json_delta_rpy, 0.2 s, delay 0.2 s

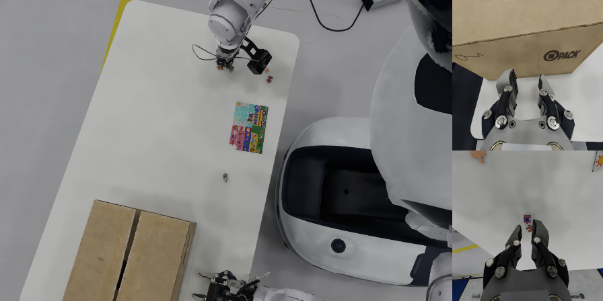R 388 -295 27, 0 -2 -100, 38 92 -2, 18. L 351 340 113, 92 -5 -38, -10 -99 -11, 41. Camera 310 204 968, 4 -23 -97, -99 -16 0

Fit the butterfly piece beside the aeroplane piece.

{"right": {"position": {"x": -0.4, "y": -0.3, "z": -3.2}, "grip": 0.18}, "left": {"grip": 0.39}}
